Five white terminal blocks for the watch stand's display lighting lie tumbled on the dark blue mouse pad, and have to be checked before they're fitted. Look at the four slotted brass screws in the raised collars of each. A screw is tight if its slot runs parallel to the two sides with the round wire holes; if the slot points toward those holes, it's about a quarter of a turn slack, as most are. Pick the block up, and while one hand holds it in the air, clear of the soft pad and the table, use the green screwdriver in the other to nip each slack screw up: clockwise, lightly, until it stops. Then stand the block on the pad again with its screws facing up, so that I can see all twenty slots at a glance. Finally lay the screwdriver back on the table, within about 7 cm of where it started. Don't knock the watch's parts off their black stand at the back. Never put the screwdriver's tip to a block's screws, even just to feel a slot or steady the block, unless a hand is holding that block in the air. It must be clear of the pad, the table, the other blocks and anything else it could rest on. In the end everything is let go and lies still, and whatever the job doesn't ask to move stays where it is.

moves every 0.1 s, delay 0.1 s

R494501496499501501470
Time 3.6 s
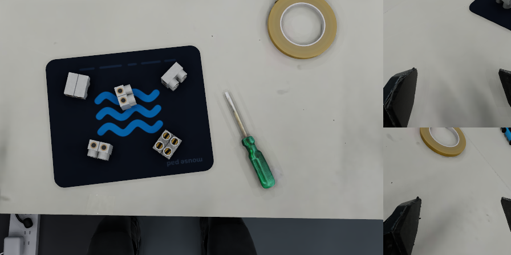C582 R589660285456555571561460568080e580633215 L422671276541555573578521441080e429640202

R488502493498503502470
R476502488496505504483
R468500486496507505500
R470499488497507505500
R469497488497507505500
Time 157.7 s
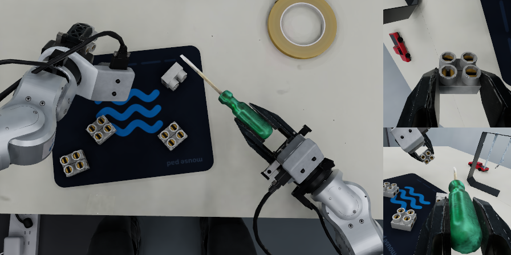C582 R521653278428504569568484572023e573642204 L468662307514572568466568435036e435604249

R469503507500499498490 L508491508509510497490
R468503509 L507492507508508497490
R466502510502499498490 L505493507508507497490
R475504506 L504494506506505498490
R479503505501499497490 L504494504505504498490
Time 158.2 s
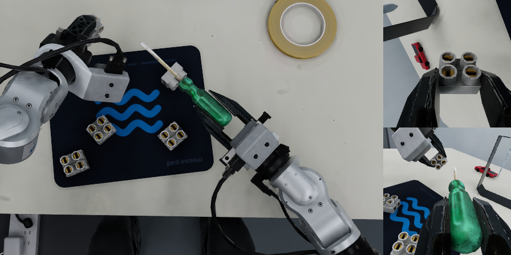C582 R509654282427504569567482572023e569648211 L470660309524565572461575446036e433605247

R483502506502500497490 L503494503504503499490
R484502506502500497490 L503495503503503499490
R486502505502499498490 L503495503503502499490
R488502504502499498490 L503495503503502498490
R490500503 L503495503503502498490
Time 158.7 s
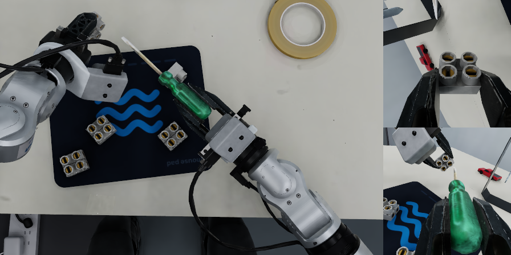C582 R503655284427505569566479572023e566651215 L470660310526563573460576449036e432605247

R491500504502500498490 L503495502502502499490
R491499505503499497490 L502495502
R491500505503499497490 L502496501
R493500503519498481490 L502496501
R496499501535497466490 L502498501
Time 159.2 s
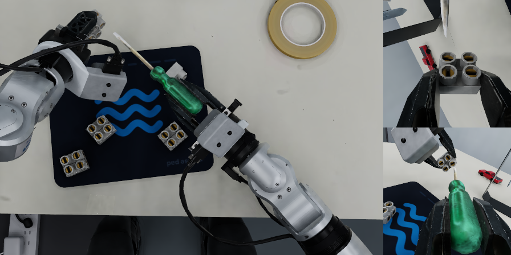C582 R500655286427506569565472571023e565651219 L470659310527562574460577450036e432605246

R496498499547496455490
R496497498549495454490
R496497499549495453490
R497497499550495453490
R497495500534497470490
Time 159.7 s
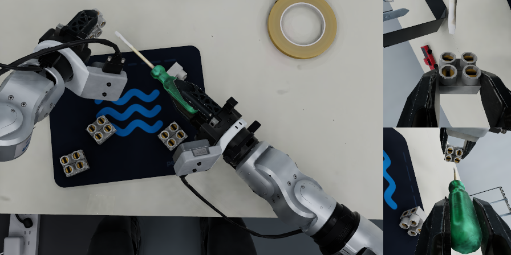C582 R500656286428509568511404524023e569646224 L471659310528561574460577451036e432605246

R497495500517498487490
R497495500506500498490
R498494501503500500490
R498494502
R498495501
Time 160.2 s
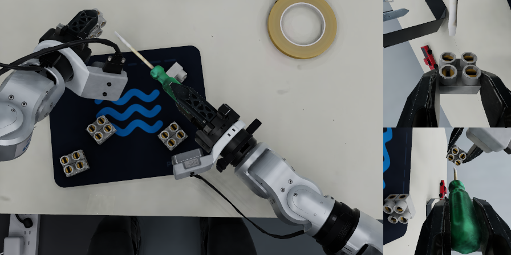C582 R500656286428508568500401511023e570645226 L471659310528561574460577451036e432605246

R499496501
R499497500
R499498500
hold
hold
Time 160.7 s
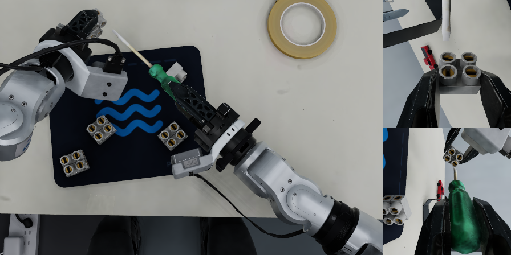C582 R500655286428507569500400510023e570645226 L471659311528561574460577451036e432605246

hold
R497502502496499505490
R494503503492498510490
R494504504487499514490
R496503505485500514490
R497501506490501509490
R496501507495501504490
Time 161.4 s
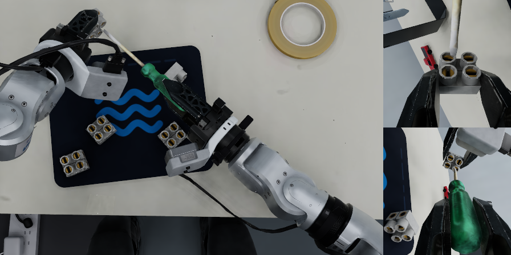C582 R497655287426505567514403522023e568647227 L471659311528561574460577451036e432605246

R496502506495501504490
R497502506493501506490
R497503506488501511490
R497502506484501514490 L502500498
R499501505472502526490 L502500498
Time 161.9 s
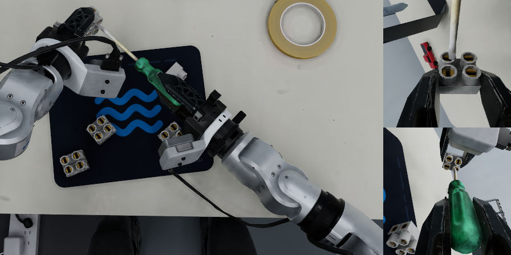C582 R494655289426504567526410535023e565649228 L469658312525561575460577451036e432605246

R500501503461502536490 L504501497
R502501502454503543490 L505501497
R502500502452502545490 L505501497
R501499501452503546490 L505501497
R501497501453503547490 L497500502
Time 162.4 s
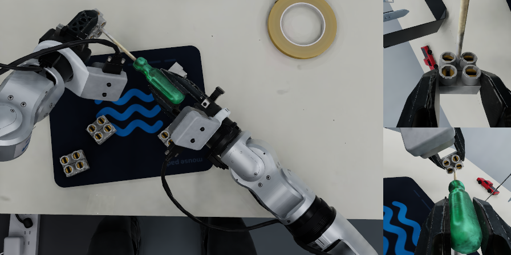C582 R494657290426505567564475572023e560653224 L471659310528561574460577451036e432605246

R500497500453503546490 L497500502
R500497500453502546490 L497500502
R503496496476500526490 L497500501
R506495493498499505490 L498500501
R507494491513498490490 L497500501
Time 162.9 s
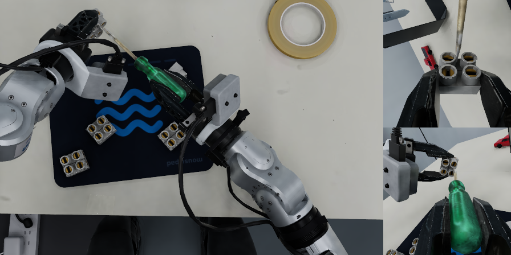C582 R495657290427506569564543564023e556656220 L471659310529561574460577451036e432605246

R506494491517498486490 L496500502
R502497490517498487490 L496500501
R498500491515498490490 L497500501
R496504491512498491490 L498499501
R496507492511498490490
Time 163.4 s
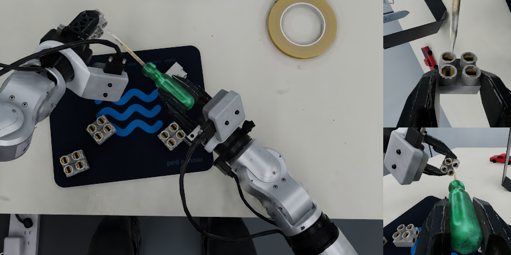C582 R498656287427503569568515572023e560654218 L471659310528561574460577451036e432605246

R495509492510498490490
R495509493510498490490
R496507495507499493490
R497504496519498481490
R498502497532498469490
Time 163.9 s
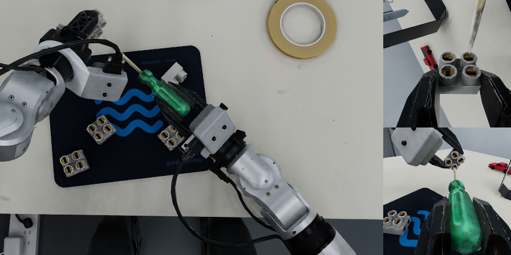C582 R496659286427504568567489573023e561654219 L471659310528562574460577451036e432605246

R498501497542497460490
R497501496544496459490
R497502496544496458490
R498502496544496458490
R499502497544497458490
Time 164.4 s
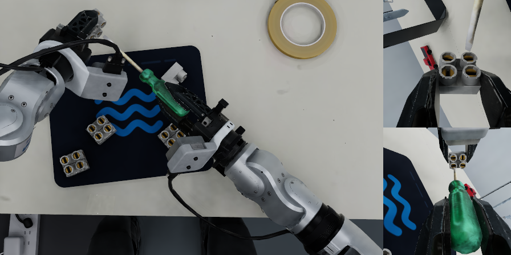C582 R496659286426505567537420547023e565650223 L471659310528562574460577451036e432605246

R499500497545497458490
R499500498529498473490
R499500498514499487490
R500500499503500497490
hold
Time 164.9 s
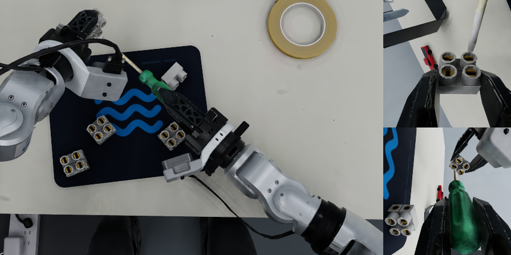C582 R496659285426505567497400504023e567648227 L471659310528562574460577451036e432605246

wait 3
R499502501
R497502502499499500490
R495502504
R495502505
R495503505496500504490
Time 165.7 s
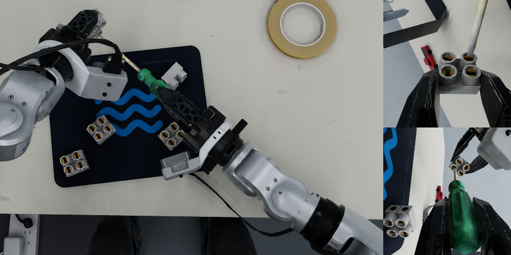C582 R495659286425505566496400503023e566648228 L471659310528562574460577451036e432605246

R495503505493500506490
R496502505488501511490
R496500505485501515490
R497500504473501526490
R499500502462502535490
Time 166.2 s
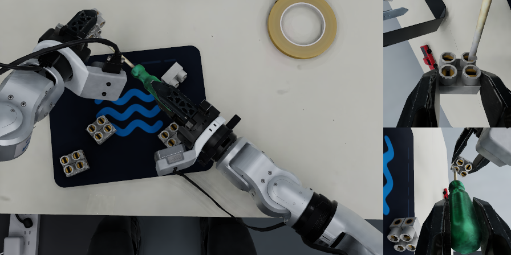C582 R493659288425505566510402518023e564650228 L470659311527562574460577450036e432605246

R500500501455502542490 L502500499
R501501501454503543490 L502500499
R501501501454503543490 L502500499
R501501501454502543490
R501502501453502543490
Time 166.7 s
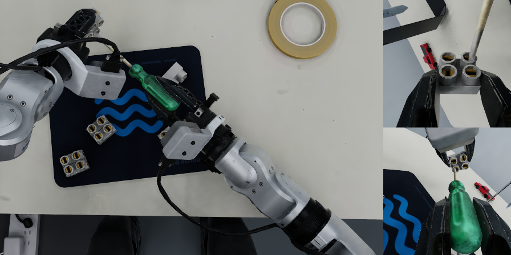C582 R493659288426503567561461569023e560653224 L470659311527562574460577450036e432605246

R501503500453502543490
R501503500453502543490
R500503500453502543490
R503502497474501523490
R506502494496500503490
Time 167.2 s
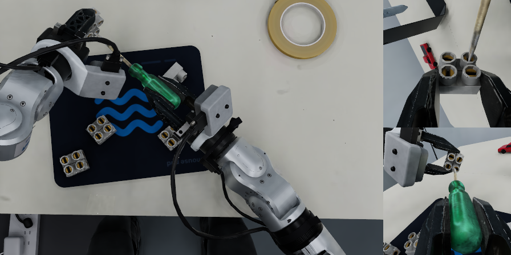C582 R493659288427502568562544565023e556656219 L470659311527562574460577450036e432605246

R508501491511499489490
R507501491515499485490
R501496489517498485490 L497500501
R497493489517498485490 L497500501
R493491490518498485490 L498501501
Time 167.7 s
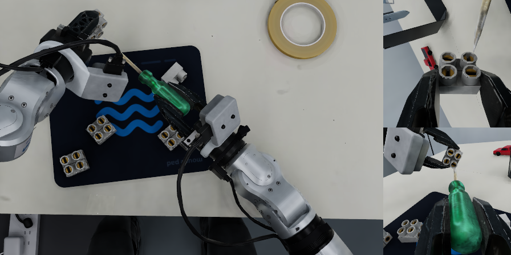C582 R496659286427504568567519571023e559655218 L471659310528562574460577451036e432605246

R492491491518498485490
R493493494526498477490
R495495496535497469490
R496497497541497463490
R497498497542496462490
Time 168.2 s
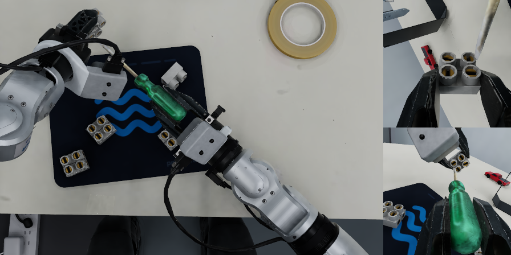C582 R495657284426504567560458568023e564652221 L470658310528561574460577451036e432605246

R498499497542497461490
R498499497542497461490
R498499498543497461490
R498499498543497461490
R499500498528498475490
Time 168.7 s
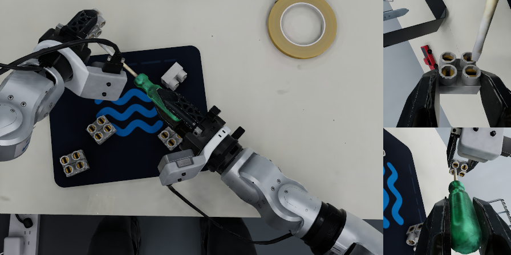C582 R494656283425506566512403522023e567648226 L470659310528561574460577451036e432605246

R499500499513499489490
R499500499503500498490
hold
hold
hold
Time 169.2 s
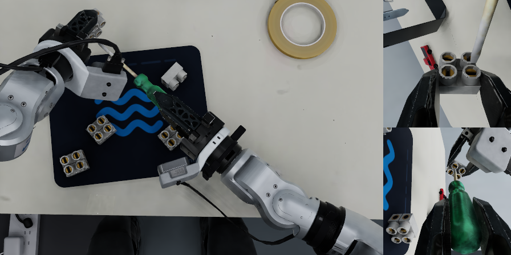C582 R494656283425505566503401511023e568647228 L470659310528561574460577451036e432605246

hold
R498501501
R496502502
R495502503
R495502505
R496502506497500502490
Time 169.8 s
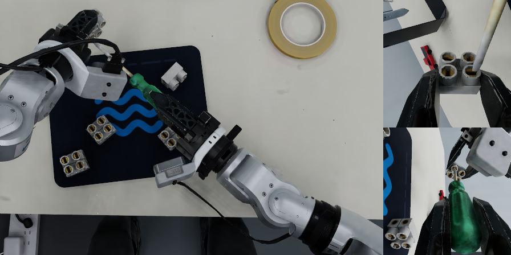C582 R492656284425504566504401511023e566648228 L470659310528562574460577451036e432605246

R496502506494500504490
R496502506488500510490
R496501506485501514490
R498501504473502524490
R500500502464502533490
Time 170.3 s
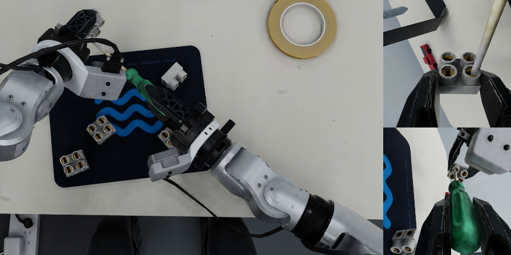C582 R490657286425504566519406528023e564650229 L470659311527561574460577451036e432605246

R501501501458502539490 L502500499
R501501501457502541490 L502499499
R501501501456502541490
R501501501456502541490
R501501501456501540490
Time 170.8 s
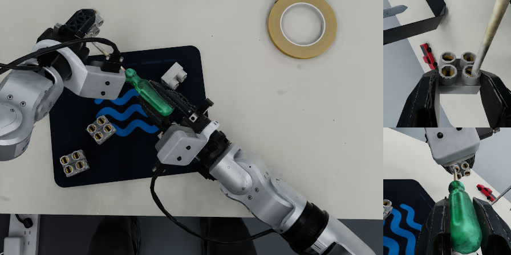C582 R490657286426502567560457568023e560653224 L470659311527561574460577451036e432605246

R501502501456501540490
R501502500456501541490
R500503499455502541490
R503502497476500521490
R505500494497499502490
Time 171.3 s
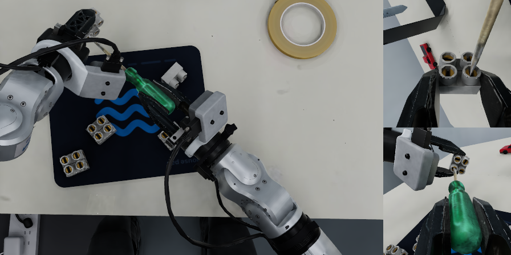C582 R491657286428502569563544564023e556656218 L470659311527562574460577450036e432605246

R507499491511498489490
R506499490516498485490 L498499502
R506498495516498486490 L496500503
R507497500514498488490 L496500503
R507497502511498491490 L497500502
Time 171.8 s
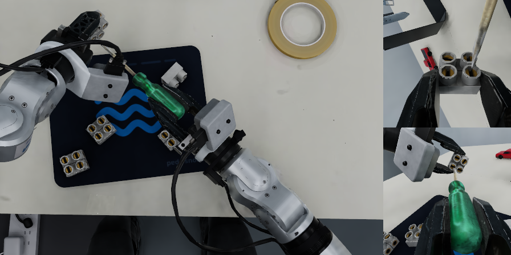C582 R495657285427503568568518572023e560654218 L471659310528562574460577451036e432605246

R504498502507499494490
R503498503506499495490
R504497505507499494490
R505497506508499493490
R505498506509499493490
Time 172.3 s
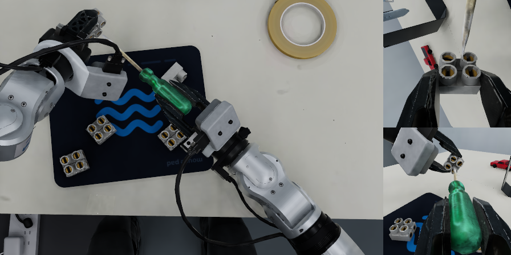C582 R497656286426503568568504574023e562653219 L471659310528561574460577451036e432605246

R503498504506499495490
R502499502520499482490
R501499500534498469490
R499499499544497459490
R498500498546496457490
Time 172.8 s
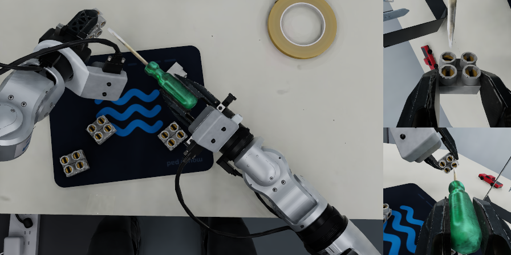C582 R499655288426503567559455567023e565650223 L471659310528561574460577451036e432605246

R498500498547496456490
R498500498547496456490
R499500499530498472490
R499499499514500488490
R500499500503500498490
